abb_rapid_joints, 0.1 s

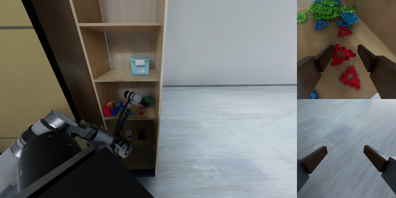R joints 111 -76 -85 -78 17 52 -8, 703 -486 -211, 75 -1 -66, -2 -100 0, 74. L joints -119 -86 87 -113 3 98 -7, 713 610 52, 67 13 -73, 21 -98 2, 46. Torso joints 494. Base. Head 40 29. Camera 113 35 584, 67 57 -48, 64 -77 -1
T_ROB_R: MoveAbsJ [110.6,-76.3,-85.2,-77.8,17.4,51.6,-8.2], vmax, fine, tool0;
T_ROB_R: g_MoveTo 74.0;
T_ROB_L: MoveAbsJ [-118.6,-85.8,86.7,-112.6,2.6,98.3,-7.3], vmax, fine, tool0;
T_ROB_L: g_MoveTo 45.8;
Set_torso [493.6];
Set_base [0.0,0.0,0.0];
Set_head [40.0,28.6];

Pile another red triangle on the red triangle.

T_ROB_L: MoveAbsJ [-115.2,-89.1,90.0,-117.1,10.3,99.7,-11.1], vmax, fine, tool0;
T_ROB_L: g_MoveTo 31.6;
